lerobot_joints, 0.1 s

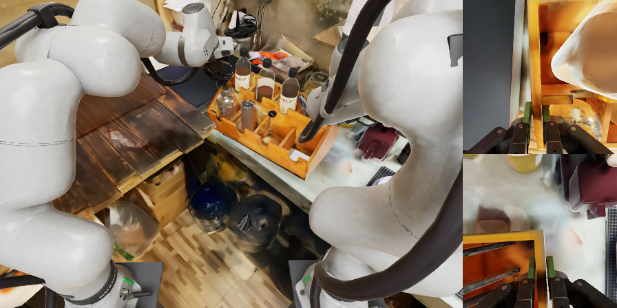R joints -33 -14 24 -154 -18 159 51, 476 -401 85, 30 -25 -92, -66 -75 0, 12. L joints -16 33 -8 -91 -3 142 23, 706 -3 70, 25 -22 -95, -65 -76 0, 12. Camera -202 -32 683, 66 -1 -75, -1 -100 0
{"right_j1.pos": -33.0, "right_j2.pos": -14.2, "right_j3.pos": 24.0, "right_j4.pos": -153.6, "right_j5.pos": -18.3, "right_j6.pos": 159.2, "right_j7.pos": 51.0, "right_grip.pos": 14, "left_j1.pos": -15.9, "left_j2.pos": 33.1, "left_j3.pos": -8.0, "left_j4.pos": -91.4, "left_j5.pos": -3.0, "left_j6.pos": 142.5, "left_j7.pos": 23.2, "left_grip.pos": 14}

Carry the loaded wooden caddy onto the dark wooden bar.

{"right_j1.pos": -32.8, "right_j2.pos": -14.3, "right_j3.pos": 23.9, "right_j4.pos": -153.4, "right_j5.pos": -18.1, "right_j6.pos": 159.0, "right_j7.pos": 50.8, "right_grip.pos": 0, "left_j1.pos": -15.6, "left_j2.pos": 32.5, "left_j3.pos": -8.3, "left_j4.pos": -90.8, "left_j5.pos": -3.1, "left_j6.pos": 142.0, "left_j7.pos": 23.2, "left_grip.pos": 0}
